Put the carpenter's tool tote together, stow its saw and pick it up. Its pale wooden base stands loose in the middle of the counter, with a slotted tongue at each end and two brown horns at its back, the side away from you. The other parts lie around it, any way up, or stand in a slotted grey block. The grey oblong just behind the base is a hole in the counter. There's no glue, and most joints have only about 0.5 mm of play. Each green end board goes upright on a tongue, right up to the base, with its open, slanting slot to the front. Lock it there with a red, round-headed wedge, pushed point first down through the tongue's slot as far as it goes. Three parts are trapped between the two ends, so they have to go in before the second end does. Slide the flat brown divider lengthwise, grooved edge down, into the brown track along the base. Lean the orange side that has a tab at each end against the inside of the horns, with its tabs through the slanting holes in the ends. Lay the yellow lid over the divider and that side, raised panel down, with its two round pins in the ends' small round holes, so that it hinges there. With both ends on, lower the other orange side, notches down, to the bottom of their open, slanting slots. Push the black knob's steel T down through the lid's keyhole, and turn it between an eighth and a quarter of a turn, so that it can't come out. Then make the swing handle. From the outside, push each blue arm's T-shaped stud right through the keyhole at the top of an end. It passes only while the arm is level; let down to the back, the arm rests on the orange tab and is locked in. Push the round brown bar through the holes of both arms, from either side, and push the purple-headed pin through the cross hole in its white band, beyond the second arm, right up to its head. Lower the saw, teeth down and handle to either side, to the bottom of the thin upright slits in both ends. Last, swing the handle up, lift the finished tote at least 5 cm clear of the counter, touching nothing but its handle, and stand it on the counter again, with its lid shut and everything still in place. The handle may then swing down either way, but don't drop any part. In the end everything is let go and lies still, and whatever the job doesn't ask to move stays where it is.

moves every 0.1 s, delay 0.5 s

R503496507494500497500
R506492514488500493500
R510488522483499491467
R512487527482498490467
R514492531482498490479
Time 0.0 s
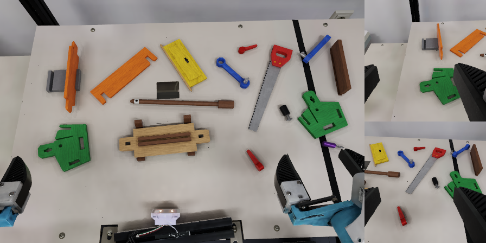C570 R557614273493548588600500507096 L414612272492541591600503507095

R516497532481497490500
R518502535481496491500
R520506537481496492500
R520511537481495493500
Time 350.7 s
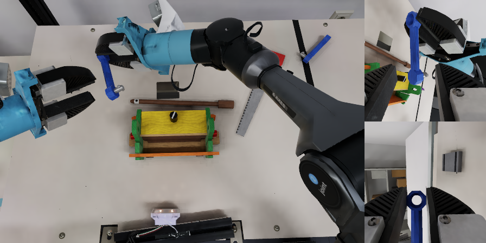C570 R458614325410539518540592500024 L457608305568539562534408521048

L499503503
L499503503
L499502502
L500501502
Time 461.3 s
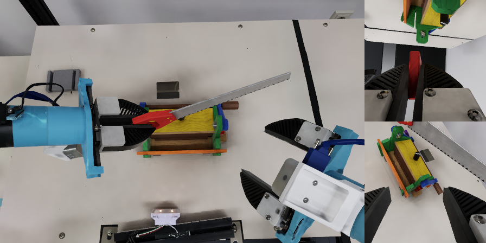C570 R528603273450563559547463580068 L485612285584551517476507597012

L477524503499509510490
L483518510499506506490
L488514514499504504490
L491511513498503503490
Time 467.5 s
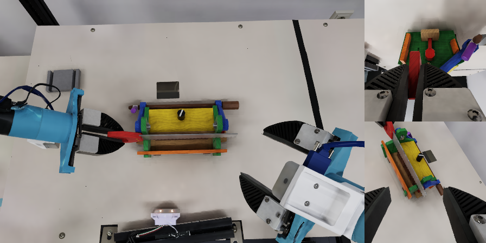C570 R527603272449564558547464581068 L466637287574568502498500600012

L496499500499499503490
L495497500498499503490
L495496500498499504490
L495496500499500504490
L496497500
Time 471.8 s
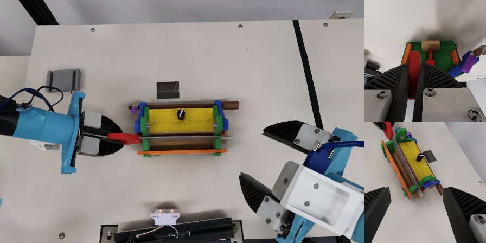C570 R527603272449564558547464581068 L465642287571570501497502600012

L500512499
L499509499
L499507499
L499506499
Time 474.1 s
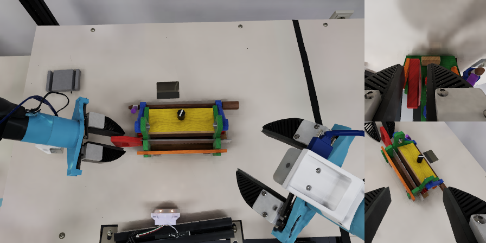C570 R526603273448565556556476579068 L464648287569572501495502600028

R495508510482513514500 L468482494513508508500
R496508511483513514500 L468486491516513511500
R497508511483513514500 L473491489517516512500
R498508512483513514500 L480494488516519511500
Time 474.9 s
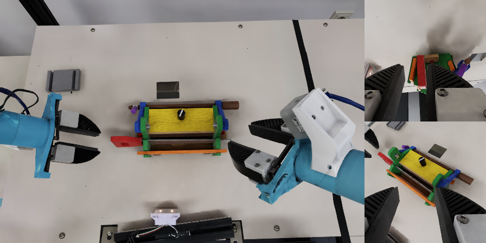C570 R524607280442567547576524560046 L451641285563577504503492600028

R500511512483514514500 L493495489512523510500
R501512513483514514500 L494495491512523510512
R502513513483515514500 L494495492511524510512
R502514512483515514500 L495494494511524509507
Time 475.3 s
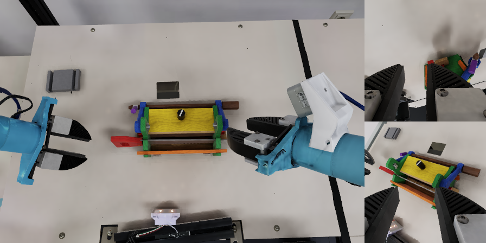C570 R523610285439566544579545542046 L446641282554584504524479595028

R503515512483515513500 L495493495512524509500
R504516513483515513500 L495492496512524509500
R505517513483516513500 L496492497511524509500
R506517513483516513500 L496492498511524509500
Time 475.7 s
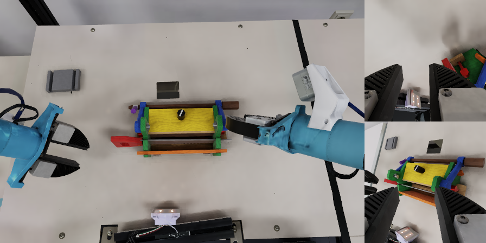C570 R523612289436565541576562521046 L443642278546589501548474584036

R506518512483516513500 L496491499511524509500
R507518512483516512500 L496491499511524509500
R507519512483516512500 L497490501511524509500
R507520511483516512500 L497490502511524509500
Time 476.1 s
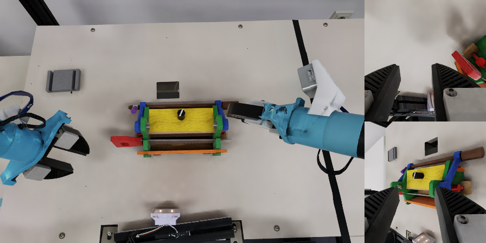C570 R524616294433563540567574497046 L442641276537593500570472566039

R507521510483516512500 L498489504511524508500
R507522510483516512500 L499488506512524508500
R508523510482516512500 L500487509512523508500
R508524509482516512500 L501486510513523508500
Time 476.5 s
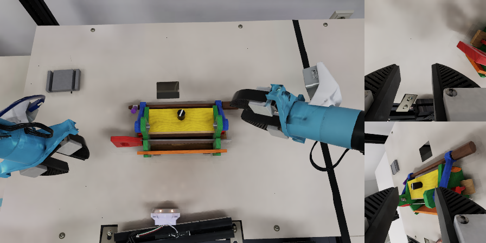C570 R526620299433561542555579473046 L441640275529596501586474544039

R508525508482516512500 L501486511513523508500
R507528507482516511500 L502485512514523508500
R507530507482516510500 L504484515514523508500
R505535505481515509500 L506482517515523507500
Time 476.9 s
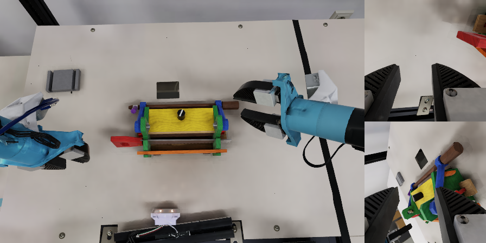C570 R528626303432560543538578451046 L441639276521598504596479518039

R503539504480515508500 L507481517515523507500
R501529501485510506500 L508480517515523507500
R499517498491505503500 L510480517515523506500
R497507495496501502500 L512479517515523506500
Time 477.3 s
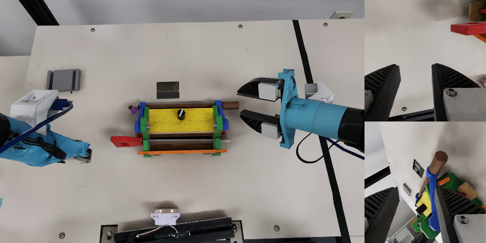C570 R530633307432560544519571432046 L442637277514599509599486492039

R496504495 L513478517515523506500
R496504495 L515476517515522506500
R496504495 L517475517516522506500
R497503494 L519474516516522505500
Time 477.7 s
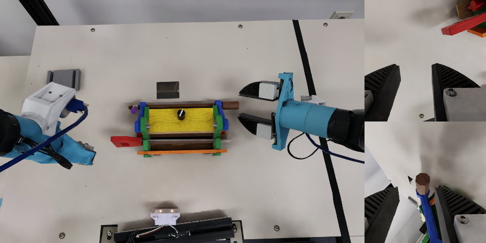C570 R533643310435562543502559419046 L444633281510598517594496466039

R498502495 L520473515516523505500
R498501497 L522472515516523505500
L524471514516523505500
L527471513516522504500
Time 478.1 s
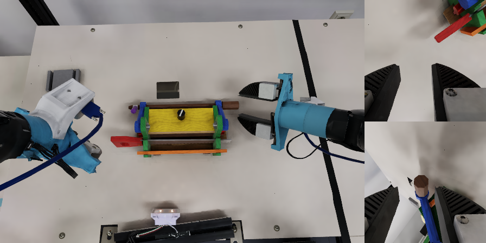C570 R532643310434562543501557418046 L449629284508596526583508444039

L529470512516522504500
L531470511516522503500
L533470510516522503500
L537471509516522503500
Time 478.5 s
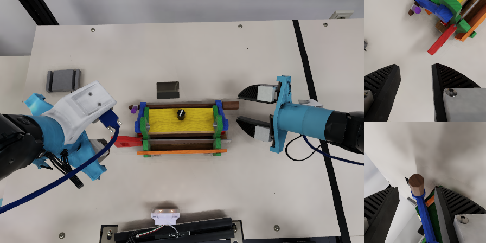C570 R532644308434563542501556417046 L455624287510593536566521428039

L540471507516522503500
L543473506515522502500
L542476504514520501500
L535479504511516500500
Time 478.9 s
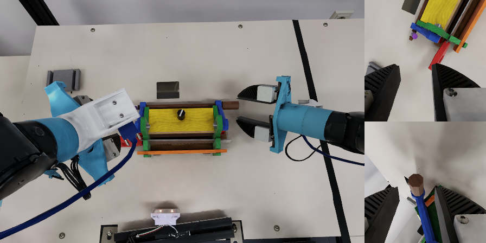C570 R532644308434563542501556417046 L464617290515588545545535418039

L530484503509512500500
L527487503508510499500
L525489502507508499500
L522489502506507498500
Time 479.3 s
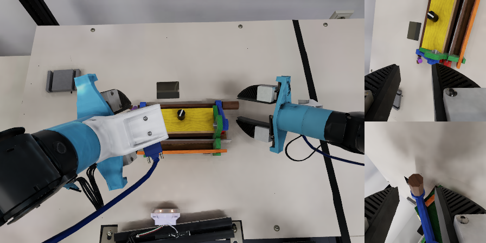C570 R532644308434563542501556417046 L477611290523582552523548415039

L518489503505506498500
L516489503504505498500
L514489503504504498500
L514490502504504498500
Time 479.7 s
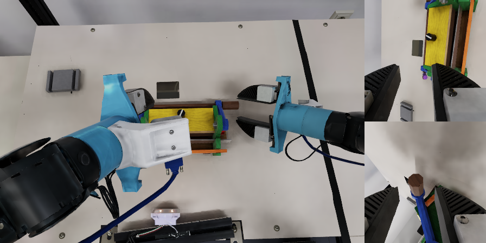C570 R532644308434563542501556417046 L486609290529579554511554416039

L514490502504504498500
L513490503504504498500
L510490503504503498500
L507490503504502498500
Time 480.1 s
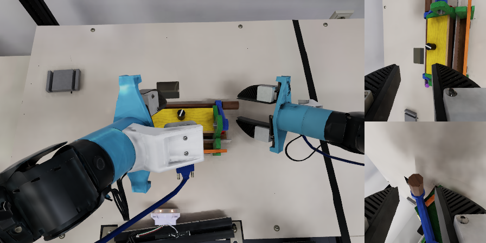C570 R532644308434563542501556417046 L491608290532577555507556417039

L506489503503502498500
L505490503503501498500
L505490503503501498500
L504491503502501498500
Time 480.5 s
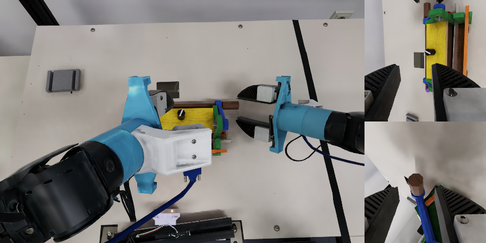C570 R532644308434563542501556417046 L493608289534577554504557418039

L503492503
L502495502
L501498501
hold
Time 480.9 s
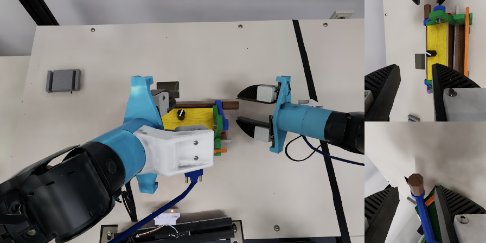C570 R532644308434563542501556417046 L494608290534576555503558418039

hold
hold
R496503504500500499492
R492507508500499499492
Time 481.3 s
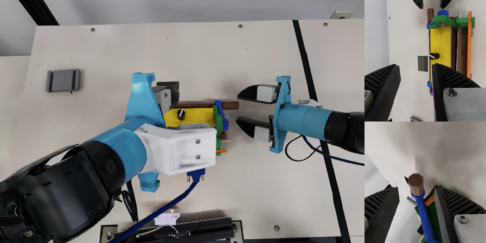C570 R532644308434563542501556417046 L495606290536575556503559419039

R485515513500500499495
R482522519
R489517518
R497509514
R503503509
R505502507
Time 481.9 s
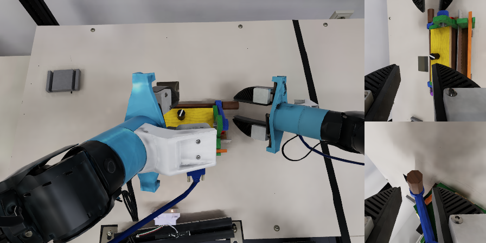C570 R529645308433562540502556417039 L495606290536575556503559419039

R505502507501501498462
R505502507501501498462
R504502506500501499476
R503504502499501499481
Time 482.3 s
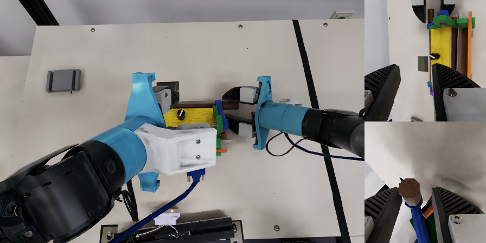C570 R524649311433562540502556417039 L495606290536575556503559419039

R503503502499501499481
R503503502499501499481
R503497506501501499490
R503492511503501499490
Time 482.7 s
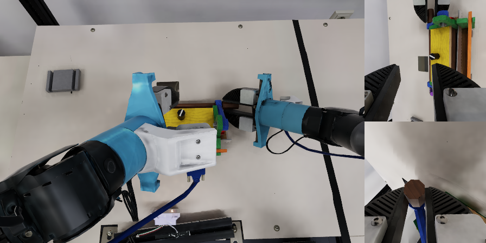C570 R524649312433562541502557418020 L495606290536575556503559419039

R503486513504501499490
R503480514505502500490
R503476513506502500490
R503472513507503501490
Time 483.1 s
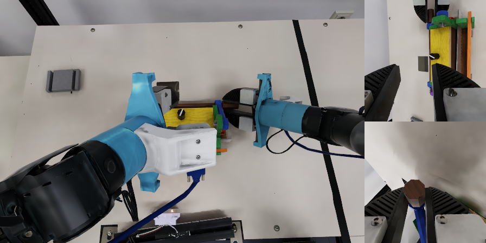C570 R524649312433562540503557418020 L495606290536575556503559419039

R503469511507503501490
R502468509507502501490
R502468507507502501490
R501467505507502502490
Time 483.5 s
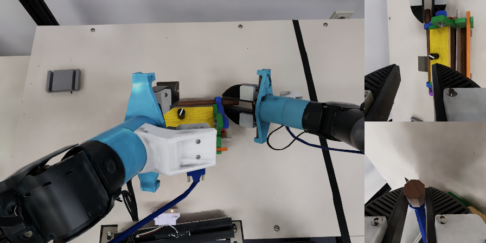C570 R524647314433562541505559419020 L495606290536575556503559419039

R501466501507502502490
R501464499508501502490
R500462494508501502490
R499462491508501503490
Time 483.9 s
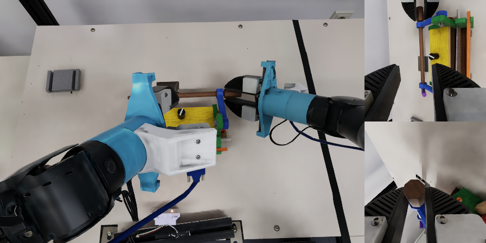C570 R524641317434560545505563423020 L495606290536575556503559419039

R499464485508500503490
R498466482508500503490
R497468478507500504490
R496469474507499504490
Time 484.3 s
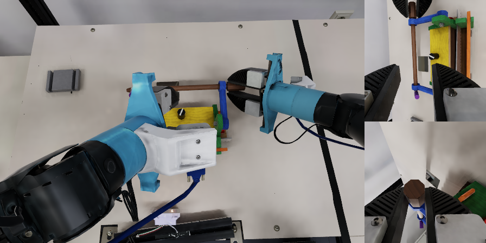C570 R525633318435557550504569427020 L495606290536575556503559419039

R495473471507498504490
R494475468508497504490
R493479467507496504490
R492483469507496503490
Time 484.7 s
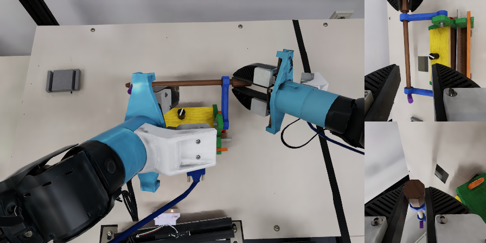C570 R526624315436553556504575434020 L495606290536575556503559419039

R492487472506496503490
R491491478505496502490
R491494480504495502490
R491495480504495501490
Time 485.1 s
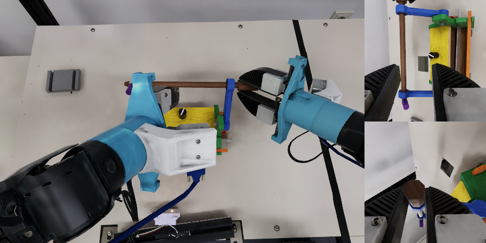C570 R527617309437548561501579439020 L495606290536575556503559419039

R492496480504495501490
R491497480504495501490
R491497480504495501490
R492498480504495501490
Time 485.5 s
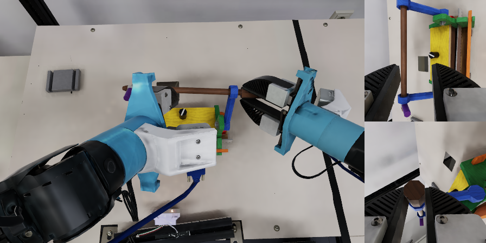C570 R528614304436544563500582443020 L495606290536575556503559419039

R492499482503495500490
R491499485502495500490
R491500488502495500490
R492500489501495500490
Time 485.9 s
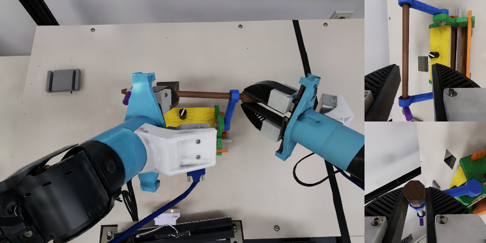C570 R528613301436542565499583445020 L495606290536575556503559419039

R492500489501495500490
R492500489501495500490
R493500490501496500490
R495501493501497499490
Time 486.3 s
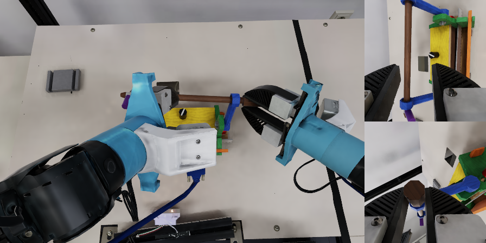C570 R528613299436541565498584446020 L495606290536575556503559419039

R498501497
hold
hold
hold
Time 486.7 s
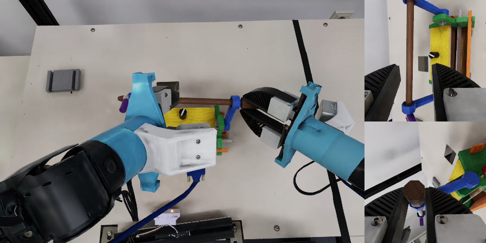C570 R526612298434540564499584446020 L495606290536575556503559419039

hold
L502504507501501500493
L505508513502502500493
L508512518503503499495
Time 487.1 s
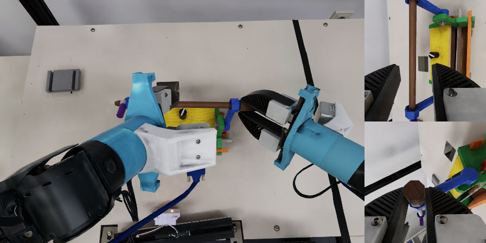C570 R526612297433539563500585447020 L495606290536575556503559419039

L509515517503503500500
L506513512502503500500
L505513509
L504513507
L503513506
L503513506
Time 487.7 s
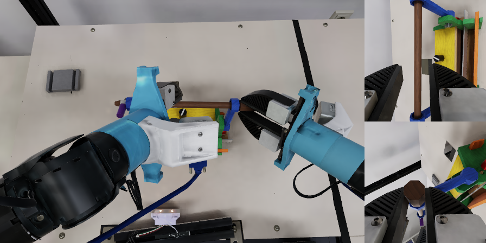C570 R526612297433539563500585447020 L497607294538573557502561421033

L502512505
L502511505
L502511505
L501510504
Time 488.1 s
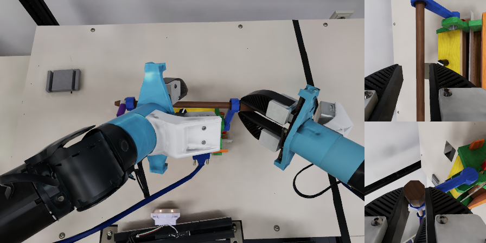C570 R526612297433539563500585447020 L499610297540572558501562422033

L500508502
L499506501
L499505500
L499505500
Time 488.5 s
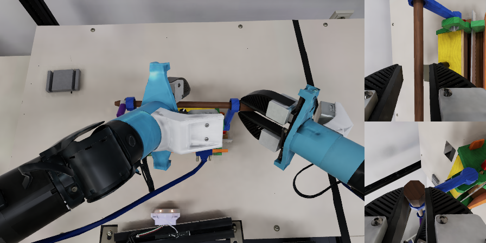C570 R526612297433539563500585447020 L500612299540572557501562422033

L499505500499500502468
L499504500499500501468
L498503500500500501482
L498501501500499501490
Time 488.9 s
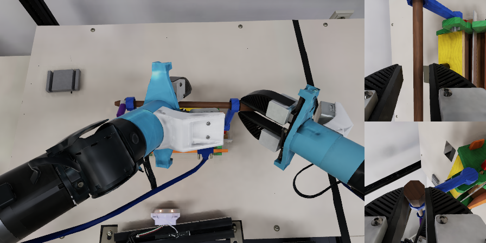C570 R526612297433539563500585447020 L501613300540572557501562422033

L498501501500499501490
L498501501500499500490
L498501501
L498501501
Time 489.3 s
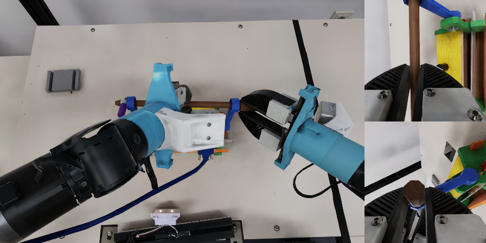C570 R526612297433540563500585447020 L501614300540572557500562421012

hold
hold
hold
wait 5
R500500499500500501527
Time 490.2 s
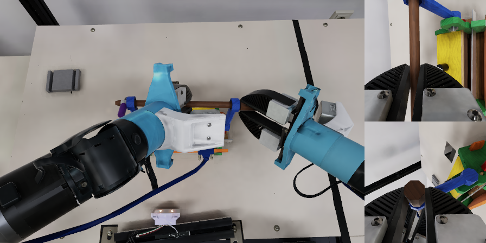C570 R526612297434539563500585447020 L501614300540572557500562421012

R500500500500500501527
R499500500500500501521
R499496501499502504500 L503500497
R499496502498502504500 L503500496
R500496502498502504500 L503500496
R500496502499502503500 L502500497
R500496502 L501500498
R499497501 L501500498
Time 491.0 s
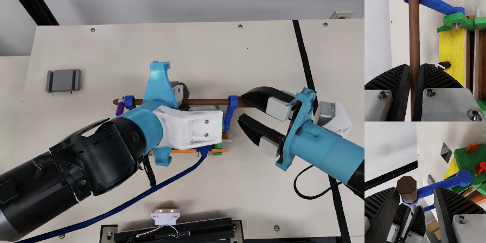C570 R526614296434541562505586448045 L500614301538572558502562422012

R508494493
R516491486
R523489481500501498500 L501496495500500501490
R524490478500500497500 L501492492500498501490
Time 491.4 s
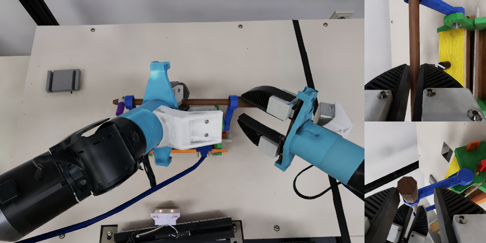C570 R526613296433541563502585447045 L500614301538572558502562422012

R527492482499505492500 L500485492
R530493486498509489500 L499478495
R532495489496512486500 L498469500
R534496491495513485500 L499461503503501500490
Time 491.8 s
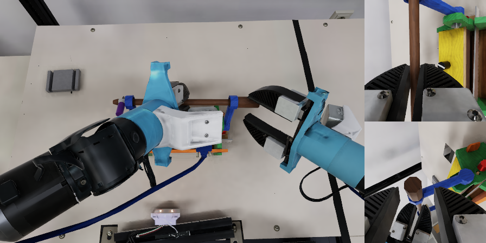C570 R529611295435540564499585447045 L500615301538572558501562422012

R523498493496509489500 L502462505505502499490
R521498494497508490500 L504457508507503497490
R520498494497507491500 L507453509509503494490
R521497495497507490500 L510449510509503493490
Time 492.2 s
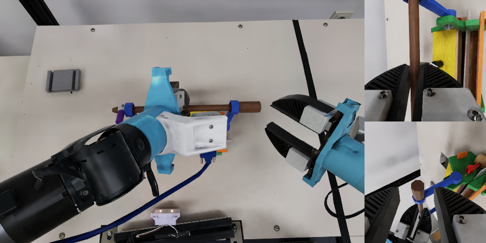C570 R539609290442545568500584445045 L500614297535575556503558419012

R518497495497506491500 L511448511510503492490
R511498496498504494500 L512446511511503490490
R507498498500502496500 L513446512511504489490
R504498499500501497500 L513445512511504489490
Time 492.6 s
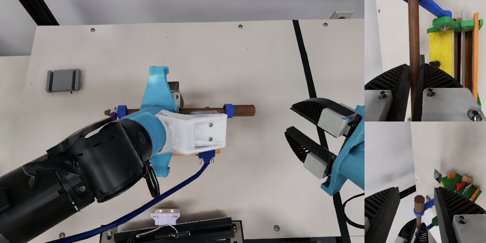C570 R547608288456553572503581441045 L497614295529580552501554416012

R503498499501500497500 L513445512512503490490
R502498499501500497500 L512445512512503490490
R502498499501500497500 L511446513511503490490
R502498499 L510450512511503490490
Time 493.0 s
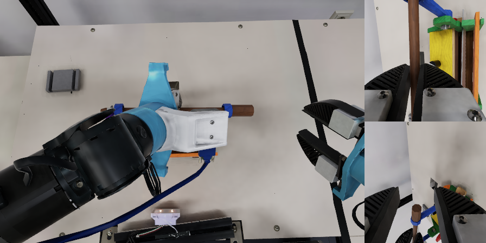C570 R551608287463558572504579439045 L496612295527582551500553415012

R502499500 L510453512512503490490
L510455512512502490490
L510455513512502490490
L510455513512502490490
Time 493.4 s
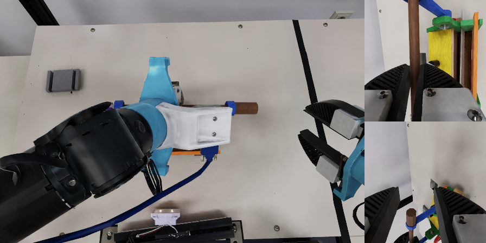C570 R552607287464558573504579439045 L497608295528582550500553415012

L510455513512503490490
L509459511511503490490
L507467508509502492490
L504478506506501495490
